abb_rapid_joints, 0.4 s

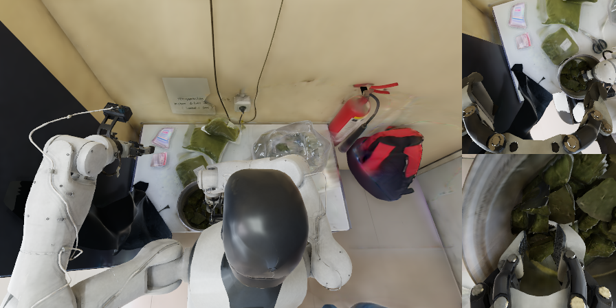R joints 29 -107 -37 -85 -71 -54 -23, 231 106 88, -27 -2 -96, -4 100 -1, 37. L joints 56 50 -87 -107 -55 -6 -68, 354 349 508, 53 -13 -84, -25 -97 0, 120. Camera 15 55 1183, 41 -2 -91, -2 -100 2
T_ROB_R: MoveAbsJ [29.3,-107.2,-37.2,-85.0,-70.7,-54.5,-23.1], vmax, fine, tool0;
T_ROB_R: g_MoveTo 36.6;
T_ROB_L: MoveAbsJ [55.8,50.3,-86.7,-106.6,-55.2,-6.3,-67.8], vmax, fine, tool0;
T_ROB_L: g_MoveTo 120.2;

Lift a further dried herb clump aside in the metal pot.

T_ROB_R: MoveAbsJ [30.4,-109.9,-39.8,-83.2,-73.1,-52.2,-28.0], vmax, fine, tool0;
T_ROB_R: g_MoveTo 37.2;
